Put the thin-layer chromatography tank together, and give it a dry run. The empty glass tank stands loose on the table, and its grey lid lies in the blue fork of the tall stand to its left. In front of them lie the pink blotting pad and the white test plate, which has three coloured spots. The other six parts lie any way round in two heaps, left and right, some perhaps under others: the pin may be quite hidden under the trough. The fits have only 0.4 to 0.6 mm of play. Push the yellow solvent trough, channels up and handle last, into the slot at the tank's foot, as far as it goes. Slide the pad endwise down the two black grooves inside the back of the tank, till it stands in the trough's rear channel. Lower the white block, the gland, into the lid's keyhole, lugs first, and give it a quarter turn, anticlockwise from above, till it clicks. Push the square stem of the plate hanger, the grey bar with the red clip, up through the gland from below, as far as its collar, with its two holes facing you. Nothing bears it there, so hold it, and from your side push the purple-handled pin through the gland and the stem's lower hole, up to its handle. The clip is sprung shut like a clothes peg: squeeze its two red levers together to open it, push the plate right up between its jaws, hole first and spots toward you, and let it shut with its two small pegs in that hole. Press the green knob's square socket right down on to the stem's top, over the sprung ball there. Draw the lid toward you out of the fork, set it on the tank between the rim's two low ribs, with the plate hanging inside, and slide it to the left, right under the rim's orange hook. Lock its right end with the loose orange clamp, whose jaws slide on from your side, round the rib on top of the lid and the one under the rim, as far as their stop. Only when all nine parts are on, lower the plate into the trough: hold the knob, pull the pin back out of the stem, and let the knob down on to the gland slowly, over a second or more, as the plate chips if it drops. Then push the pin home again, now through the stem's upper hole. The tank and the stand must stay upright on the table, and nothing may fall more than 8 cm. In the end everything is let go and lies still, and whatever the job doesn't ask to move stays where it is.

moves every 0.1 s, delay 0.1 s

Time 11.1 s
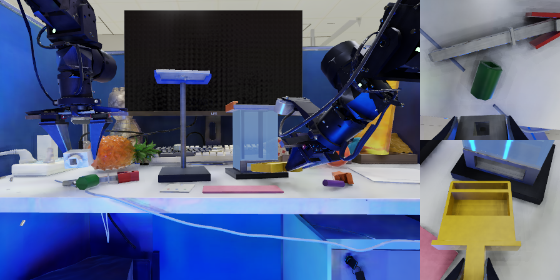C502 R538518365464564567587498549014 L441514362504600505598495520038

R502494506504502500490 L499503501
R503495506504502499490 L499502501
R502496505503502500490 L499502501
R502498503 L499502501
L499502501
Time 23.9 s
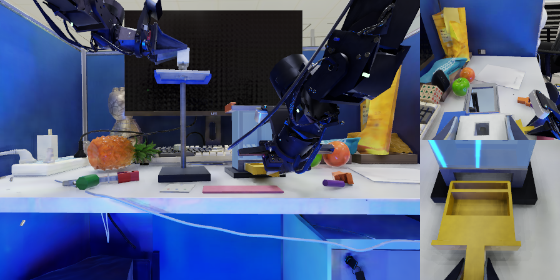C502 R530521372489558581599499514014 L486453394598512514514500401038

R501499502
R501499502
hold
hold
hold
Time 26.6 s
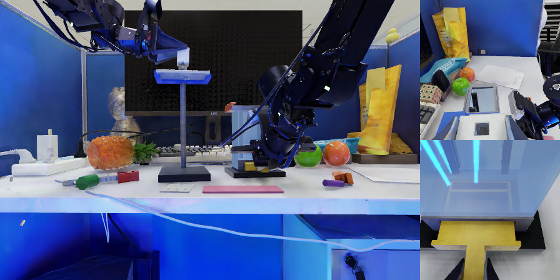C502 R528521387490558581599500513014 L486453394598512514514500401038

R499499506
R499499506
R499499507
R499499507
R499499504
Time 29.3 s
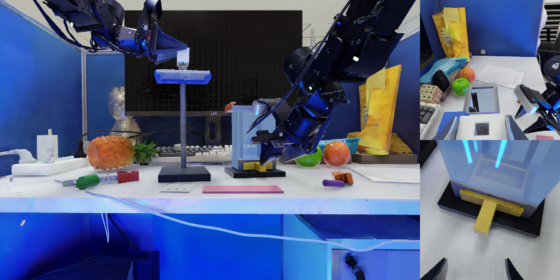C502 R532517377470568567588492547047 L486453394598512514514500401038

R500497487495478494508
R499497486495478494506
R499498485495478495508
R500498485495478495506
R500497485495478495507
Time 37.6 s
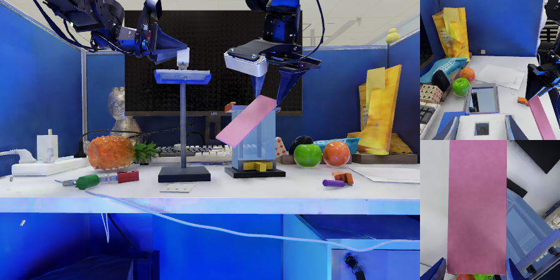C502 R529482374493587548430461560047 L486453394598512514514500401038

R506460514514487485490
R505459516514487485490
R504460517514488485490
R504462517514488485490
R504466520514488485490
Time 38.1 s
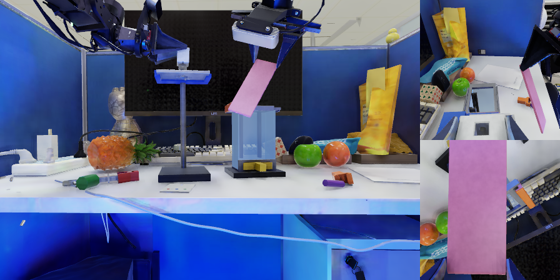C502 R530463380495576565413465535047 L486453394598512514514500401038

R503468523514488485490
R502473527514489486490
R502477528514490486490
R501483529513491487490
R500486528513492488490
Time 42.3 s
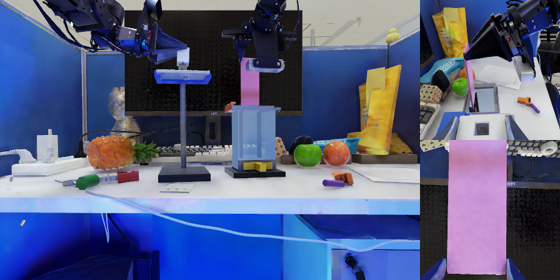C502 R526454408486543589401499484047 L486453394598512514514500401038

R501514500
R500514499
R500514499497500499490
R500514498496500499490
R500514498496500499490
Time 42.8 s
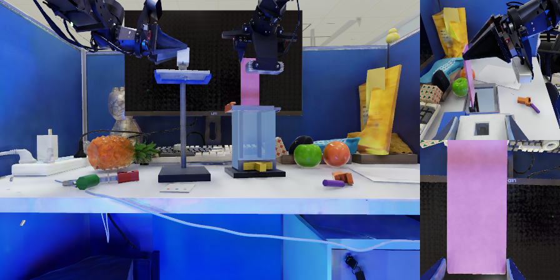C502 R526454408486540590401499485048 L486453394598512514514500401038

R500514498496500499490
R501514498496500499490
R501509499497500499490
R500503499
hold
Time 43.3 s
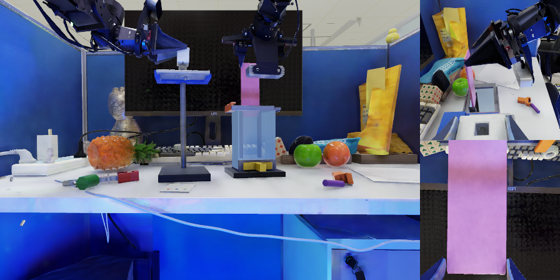C502 R526458408486543589401499485048 L486453394598512514514500401038

hold
hold
hold
R501511500
R500523501
R500529501
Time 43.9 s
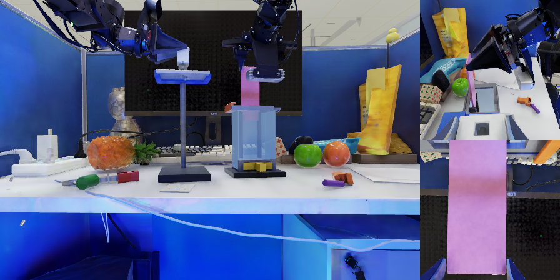C502 R526462407486545588401499485048 L486453394598512514514500401038

R500526502
R500524502
R500523501
R500517501
R500516501
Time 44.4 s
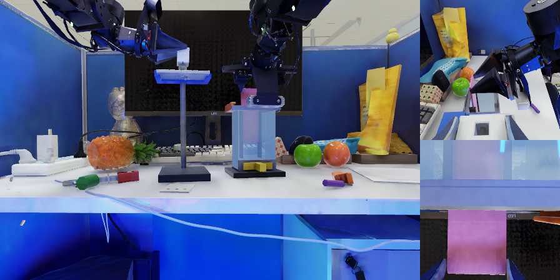C502 R526474407486544589401499485047 L486453394598512514514500401038

R500515501
R500515501
R500512501
R500509501
R500506501
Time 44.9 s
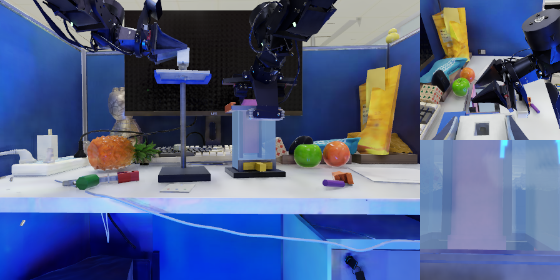C502 R526481407486545588401499485047 L486453394598512514514500401038

R500505501
R500506501
R500507501
R500505501
R500502501
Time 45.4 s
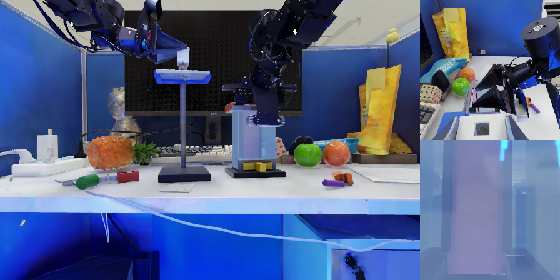C502 R526484407486545588401499485047 L486453394598512514514500401038

hold
hold
hold
R500499501501499501514 L499503499499500498490
R500499501500499501514 L499505499499501497490
R499499500500499500509 L499502499
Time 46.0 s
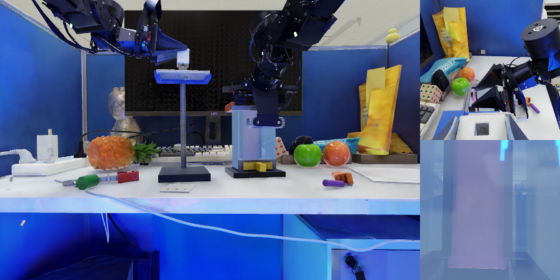C502 R526485408486545588401499485055 L486454393598512514514500401038

R498499500 L500499498
R499493500 L500502499
R499488500 L500506499
R499484500 L500506499
R500483499 L500504499
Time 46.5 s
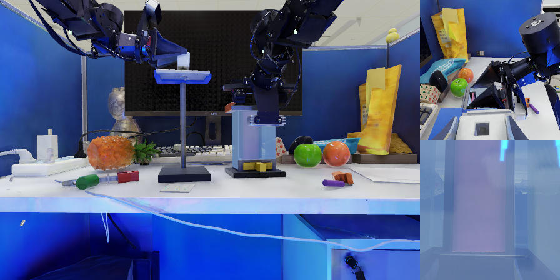C502 R526483408486545588401499485060 L487456393599510513513499401038

R500483499 L500502499
R500484499 L500503499
R500486499 L500503499
R500489499 L500504499
R500492499 L500506499
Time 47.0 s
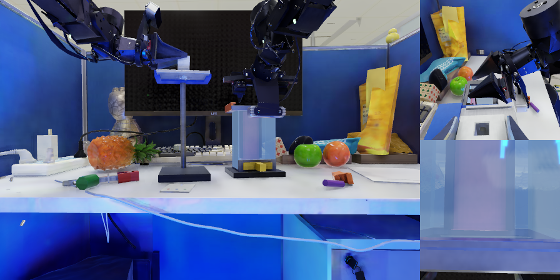C502 R526479408486546588401499485060 L486458393599510513513500401038

R500493500 L500505499
R500493500 L500503499
R499493499 L500503499
R499493499 L500503499
R500494500 L500503500
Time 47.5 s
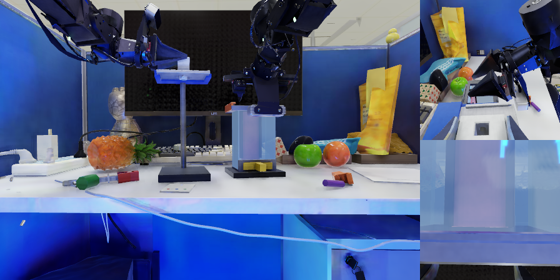C502 R526478408486545588401499485060 L486459393599510513513501401038

R500497500 L500503500
L500503500
L500503500
L500503499
L500502499
L500502500
L500502500
L500502500
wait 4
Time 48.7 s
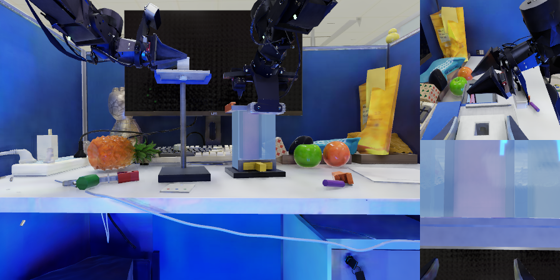C502 R526477408486545588401499485060 L486459393599510513513500401038

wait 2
L500501501500492500490
L500501501500485500490
L499501504499479500490
L499501506498478499490
L499501506498478499490
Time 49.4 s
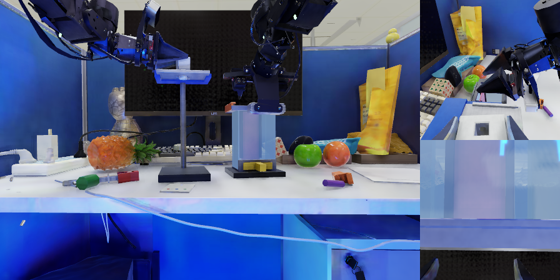C502 R526477408486545588401499485060 L486459393594509533533501406038

L499501506499478499490
L499501506499477500490
L499501505500477500490
L499501505500477500490
L499501505500477500490
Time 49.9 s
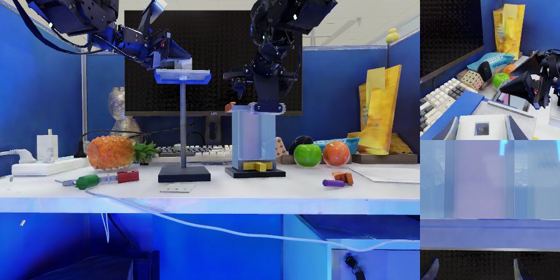C502 R526477408486545588401499485060 L486459394579509561561500421038

L498501505499477500490
L498501504500477500490
L498501504500477499490
L498501504500477499490
L498501503500478499490
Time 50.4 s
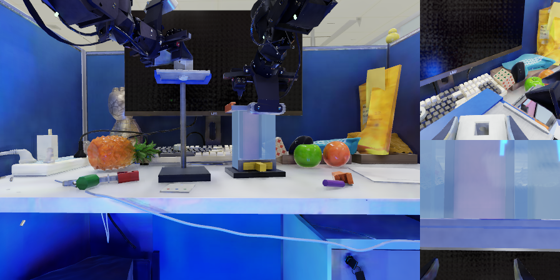C502 R526477408486545588401499485060 L485459395553509584584500446038

L498501502500478500490
L498501501500478500490
L498501501500478499490
L498501501499479499490
L498501501499479499490
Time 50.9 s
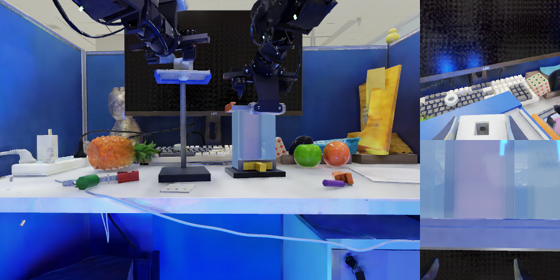C502 R526477408486545588401499485060 L484459396522509597597500478038

L498501501500479499490
L498501500500479499490
L498501500500480499490
L498501501500480499490
L499501500500487499490
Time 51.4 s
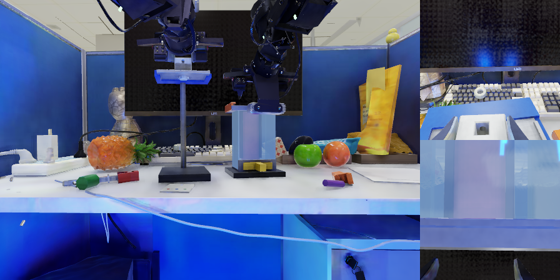C502 R526477408486545588401499485060 L484459396488509599599500512038

L499501500500495499490
hold
hold
L500501500500500500517
L500501501500500500517
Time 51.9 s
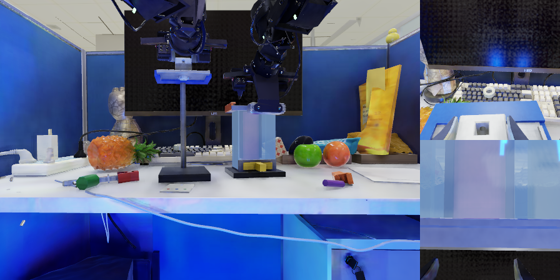C502 R526477408486545588401499485060 L484459396485510598599500515042

L499499500501499499512
L497490500503498498500
L497490500503498498500
L498492499
L499493499
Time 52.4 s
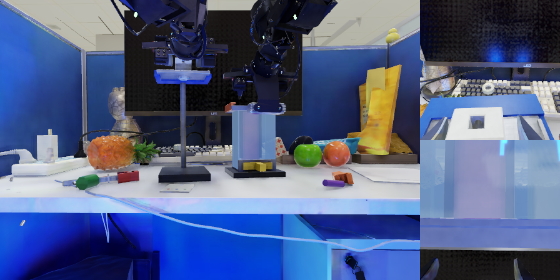C502 R526477408486545588401499485060 L484461396485511598599501515054

L499495499
L500496500
L502496487
L503497473
L502498474499500499500
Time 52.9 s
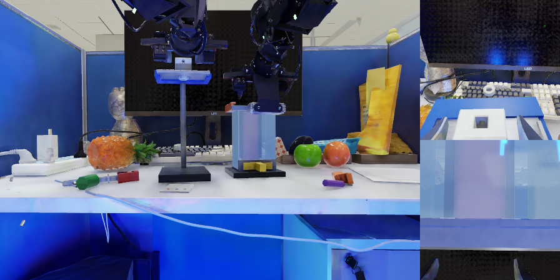C502 R526477408486545588401499485060 L484459391485510598599500515054

L498500483498498497500
L493504492497497497500
L492507495496496497500
L493507496496497497500
L492505497496496497500
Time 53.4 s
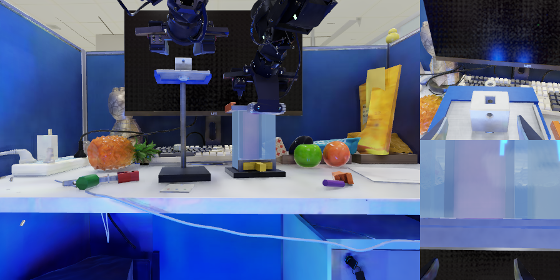C502 R526477408486545588401499485060 L483458386482512598598495519054

L492503497497496497500
L492503497497496497500
L489503496496495495500
L487503495495494493500
L485504494495493493500
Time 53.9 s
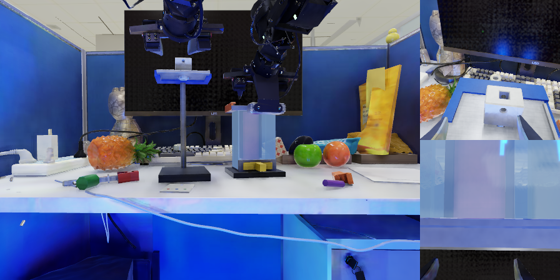C502 R526477408486545588401499485060 L480458384477518596596488525054

L484505494494493493500
L480507493493491490500
L475507491491488487500
L473508489490486486500
L473510488490486486500
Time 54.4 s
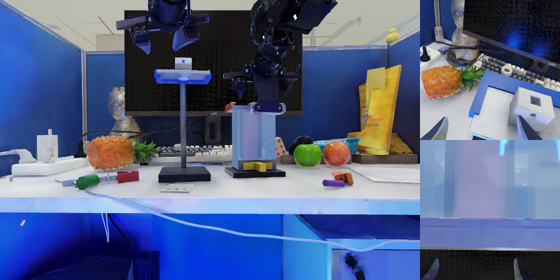C502 R526477408486545588401499485060 L471458381468532589587473541054

L474513489489486486500
L475516490489487486500
L478520490488487486500
L481520491488487486500
L482521492488487486500
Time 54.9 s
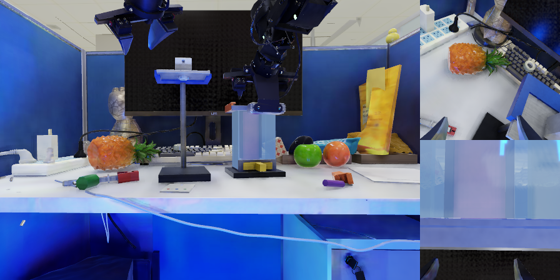C502 R526477408486545588401499485060 L461460377461552576568460562054

L482522492489487486500
L484524493489487486496
L486525494488487485500
L488526495488487485500
L489527495488487486500
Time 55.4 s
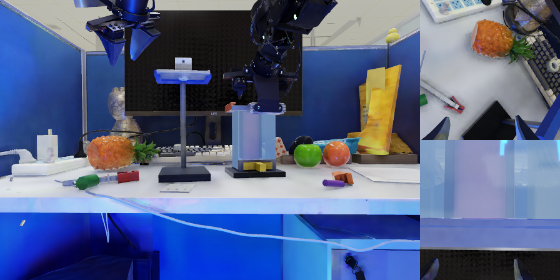C502 R526477408486545588401499485060 L455466376463569562545455577051

L491529496488487486500
L492530497488487486500
L494532498488487486500
L496533498488487486500
R492499487 L497530498489489488500
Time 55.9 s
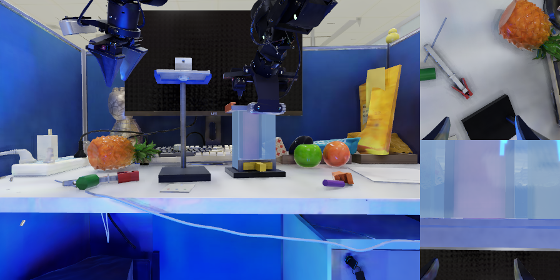C502 R526477408486545588401499485060 L452477377471585545517458589051

R484499475 L498527498490491489500
R478497468499501501500 L499525498491492490500
R487497480 L499518497493494494500
R489503481498503501500 L499519498493494495500
R487510476497503500500 L500522499492493493500
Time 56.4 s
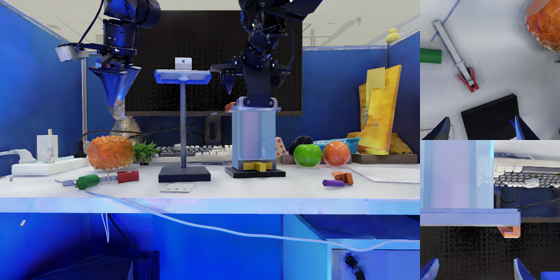C502 R519477397486545588401499485060 L452486378481592534498465594051

R480512470496502500500 L501526499491492491500
R486507481497502500500 L498519497493494494500
R489510483496504500505 L500519497493494494500
R486515479494504500505 L501523499492493492500
R480519473493504500500 L503528501491492491500
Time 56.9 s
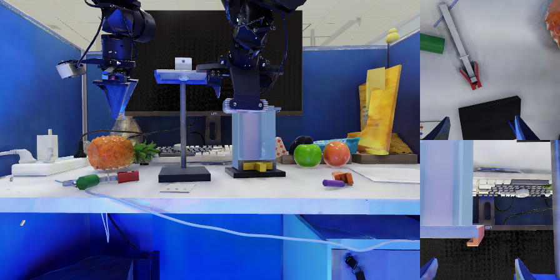C502 R511481386488550586401498487064 L452494380491596525484474595051

R487514481494503500500 L500520499493494494500
R490517484493504499500 L501519499493495494500
R487522483492506499500 L502522500493494492500
R480527478490506499500 L503528500491492490500
R487521484492504499500 L501521499493494493500
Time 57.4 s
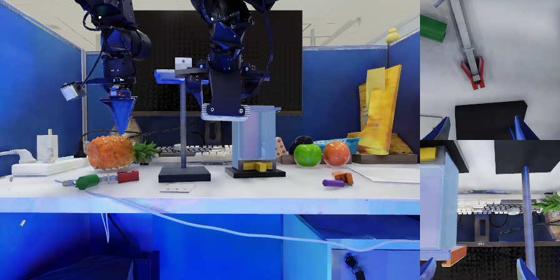C502 R501488376491559580400497491064 L453502382501598518471483594051

R491521487491505499500 L502520499493494493500
R488525486490506500500 L503523500493493492500
R483532480487506499500 L504529500491492490500
R489523485491504499500 L501521499493494494500
R491523487490505499500 L501511496495497497500
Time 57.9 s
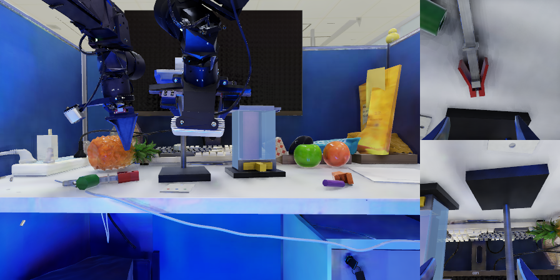C502 R494498368494570571400496496064 L454511384511599512460494592051

R488524488489506499500 L501503495497499499500
R487529485487506498500 L501504495497500500500
R492522486490504498500 L501504495497500500500
R495518489491504499500 L500504494497500500500
R495516492492504499500 L500504494497500500500
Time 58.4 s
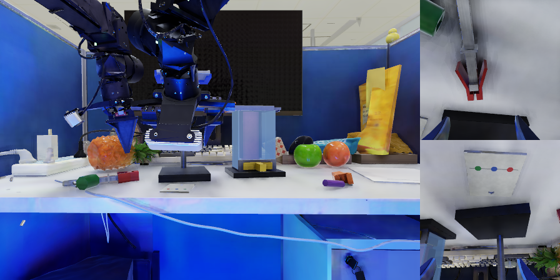C502 R489506365499579561400496504064 L454511384512599512460494591051

R495517490492503499500 L500503496
R497515490493502498500 L500502498
R497512492494502498500
R497511493495502498500
R498511493495502499500
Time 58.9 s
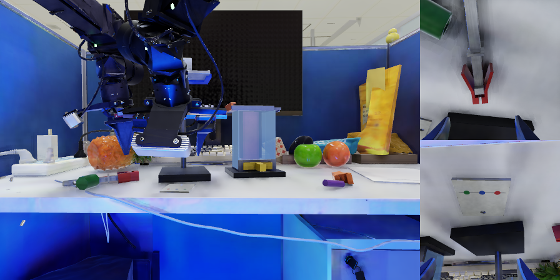C502 R486510362501584555400497508064 L454512383512599510460496591051

R499511493495502499500
R499510494495502498500
R500509495496501498500
R501507495497501498500
R502505496
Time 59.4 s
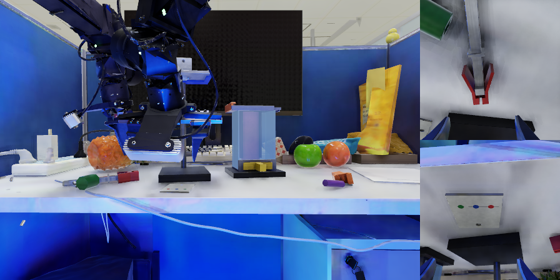C502 R485512361502586552400497509064 L454512383512599510460496591051

R502505496
R502505497
R503504497
R502503498
R501502499
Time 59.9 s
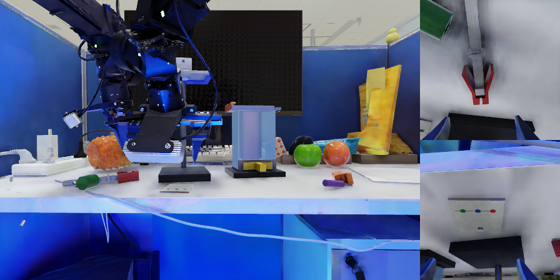C502 R485513360503586550401498510064 L454512383512599510460496591051

hold
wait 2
R501511503 L499511498498500500500
R501522506 L497521497496499501500
R501527509 L497525497496499501500
R501525510 L497523498497499501500
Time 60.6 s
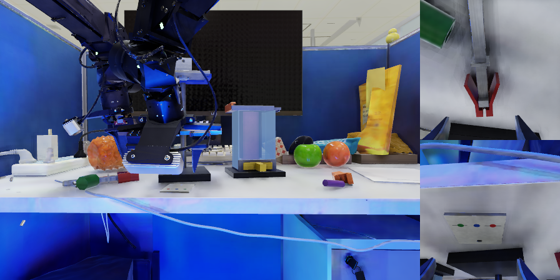C502 R485519361504587550401499510064 L454517382511599506460499592051

R501518509 L497517500
R500515506 L498514501
R499509504 L499508501
R499507503 L499504501
R500507501
